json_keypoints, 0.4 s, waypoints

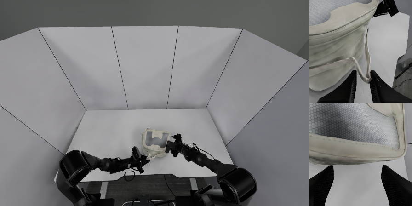R 305 -178 113, 66 28 -70, 75 -25 61, 69. L 206 -9 84, 31 -82 -49, -89 -42 14, 19. Camera -89 -34 904, 70 -3 -71, -3 -100 1
{"right": {"points": [226.3, -212.0, 196.3, 271.9, -167.3, 85.4, 338.9, -189.1, 139.8]}, "left": {"points": [169.2, 89.3, 142.8, 188.8, -17.1, 87.3, 223.9, -0.5, 81.6]}}

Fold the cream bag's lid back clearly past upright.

{"right": {"points": [188.0, -218.6, 187.4, 235.9, -139.6, 95.4, 308.6, -187.5, 148.8]}, "left": {"points": [169.8, 89.5, 144.5, 206.5, -10.6, 87.8, 228.4, 3.6, 83.1]}}
